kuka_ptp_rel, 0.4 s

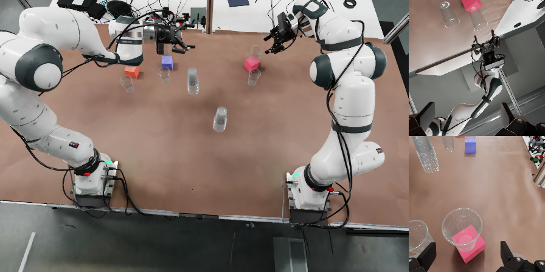R joints 17 42 -18 -82 61 111 -119, 714 -309 168, 0 69 -73, 100 4 4, 89. L joints -16 7 -13 -122 -105 127 -26, 533 65 380, 18 -97 -18, 91 9 41, 90. Camera -266 -20 1124, 39 1 -92, 7 -100 1

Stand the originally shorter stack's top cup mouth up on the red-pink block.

R: PTP_REL {A1 -0.34, A2 -2.18, A3 -0.71, A4 1.01, A5 -1.48, A6 -2.50, A7 2.00}
R: GRIP(89.3)
L: GRIP(89.4)
